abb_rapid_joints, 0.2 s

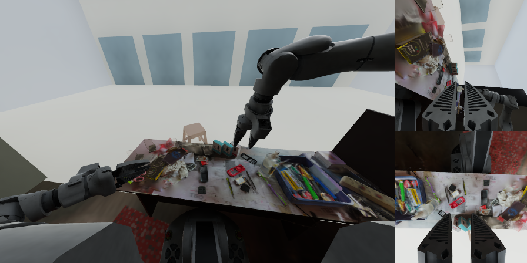R joints 56 -64 -118 -128 -1 23 78, 295 -180 261, 21 0 -98, 10 99 2, 59. L joints 131 47 -47 -112 -135 60 -12, 209 251 230, 63 -76 -17, 11 -13 99, 22. Base. Camera -119 24 608, 84 1 -54, 0 -100 -2
T_ROB_R: MoveAbsJ [55.7,-64.0,-117.8,-127.8,-0.7,22.5,78.0], vmax, fine, tool0;
T_ROB_R: g_MoveTo 59.1;
T_ROB_L: MoveAbsJ [130.8,46.9,-47.0,-111.5,-135.0,59.9,-11.8], vmax, fine, tool0;
T_ROB_L: g_MoveTo 21.7;
Set_base [0.0,0.0,0.0];

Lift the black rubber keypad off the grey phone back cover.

T_ROB_R: g_MoveTo 59.5;
T_ROB_L: g_MoveTo 21.6;
Set_base [9.8,0.1,0.3];
